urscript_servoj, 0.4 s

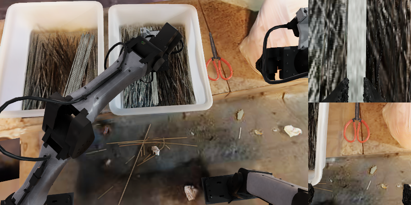R joints -13 78 99 -84 -6 -12, 282 -354 303, 46 0 -89, 1 -100 0, 94. L joints -46 145 136 -56 -15 -43, 440 -79 72, 47 -10 -88, -3 -99 10, 18. Camera 53 -3 743, 33 -9 -94, -10 -99 6
servoj([-0.2336, 1.3681, 1.7325, -1.4620, -0.1077, -0.2144]) # right
rq_move(0) # right
servoj([-0.8046, 2.5293, 2.3700, -0.9847, -0.2679, -0.7452]) # left
rq_move(207) # left

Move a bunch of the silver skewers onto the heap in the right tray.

servoj([-0.8069, 2.5338, 2.3837, -0.9936, -0.2869, -0.7535]) # left
rq_move(255) # left
